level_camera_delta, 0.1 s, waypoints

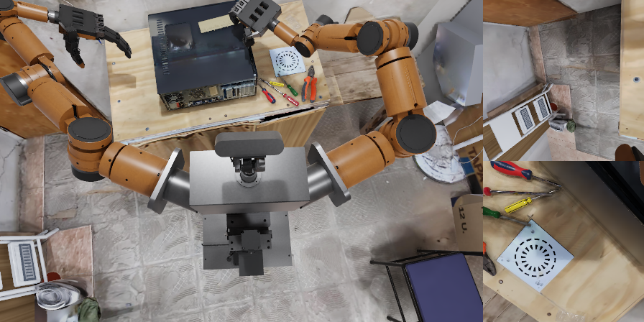R 7 1055 869, -6 99 10, 20 11 -97, 72, tips -97 -70 153, -119 -144 153, -95 -163 152, -38 -90 42, -19 -109 35. L -599 1020 710, -26 81 -52, 52 57 63, 151, tips -94 47 167, -181 206 117, -157 230 115, -36 90 44, -18 109 35. Camera 1280, -1 96 27, 100 1 0

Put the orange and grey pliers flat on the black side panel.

R569508486500495499499t500500500i500500500m500500500r500500501l500500499 L499499500500500500500t500499500i500500501m500500501r500500500l500500499
